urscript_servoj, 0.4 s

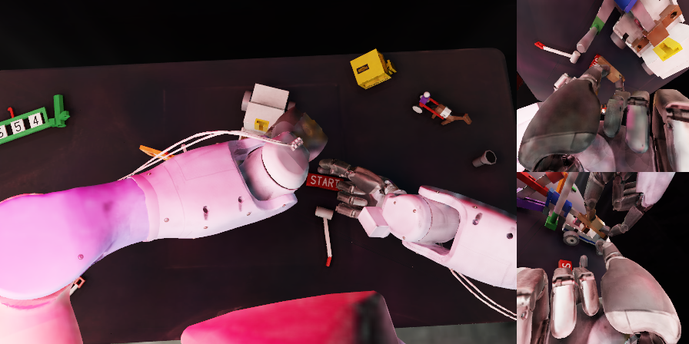R joints 62 -64 -5 106 29 -23 -5, 411 -125 83, 47 88 -8, 8 5 100, 32, tips -53 -68 200, -48 -108 200, -28 -75 101, -8 -76 93, 11 -84 84. L joints 101 -12 -29 89 -84 13 -28, 435 -71 116, 4 11 -99, 88 -47 -2, 20, tips -46 81 194, -45 110 193, -28 79 97, -7 80 91, 12 87 82. Camera 240 24 946, 20 -2 -98, -11 -99 0
servoj([1.0803, -1.1086, -0.0879, 1.8421, 0.4998, -0.3966, -0.0931]) # right
rq_move(168) # right
set_thumb([-0.053, -0.068, 0.200]) # right
set_index([-0.048, -0.108, 0.200]) # right
set_middle([-0.028, -0.075, 0.101]) # right
set_ring([-0.008, -0.076, 0.093]) # right
set_little([0.011, -0.084, 0.084]) # right
servoj([1.7712, -0.2131, -0.5001, 1.5486, -1.4614, 0.2329, -0.4888]) # left
rq_move(203) # left
set_thumb([-0.046, 0.081, 0.194]) # left
set_index([-0.045, 0.110, 0.193]) # left
set_middle([-0.028, 0.079, 0.097]) # left
set_ring([-0.007, 0.080, 0.091]) # left
set_little([0.012, 0.087, 0.082]) # left

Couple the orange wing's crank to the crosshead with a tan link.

servoj([1.0803, -1.1097, -0.0884, 1.8422, 0.4990, -0.3950, -0.0937]) # right
rq_move(162) # right
set_thumb([-0.052, -0.069, 0.199]) # right
servoj([1.8147, -0.2781, -0.4995, 1.6084, -1.4595, 0.2440, -0.4816]) # left
rq_move(255) # left
set_middle([-0.028, 0.079, 0.096]) # left
